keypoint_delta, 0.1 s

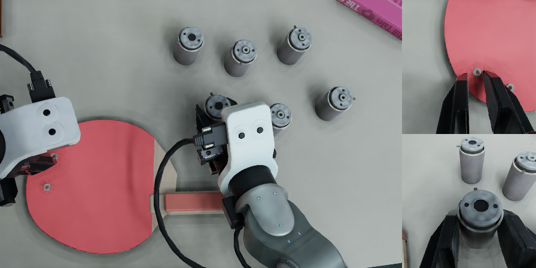R 130 697 213, -28 41 87, 95 -1 31, 31. L -55 708 153, 48 87 15, 30 -1 -95, 13. Camera 733, 16 96 25, 99 -16 0

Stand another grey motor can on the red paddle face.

R500481499504498503492499499 L500500500499500504501500496
